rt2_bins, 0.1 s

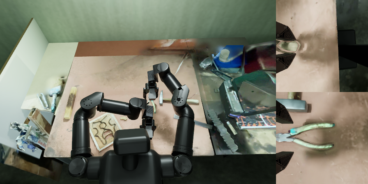R 541 -130 65, 0 0 -100, 1 100 0, 61. L 244 -94 43, -22 2 -98, 7 100 1, 28. Camera -124 -49 1155, 55 1 -83, -1 -100 -2

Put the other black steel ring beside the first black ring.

0 128 128 128 128 128 128 102 128 128 132 128 128 128 255
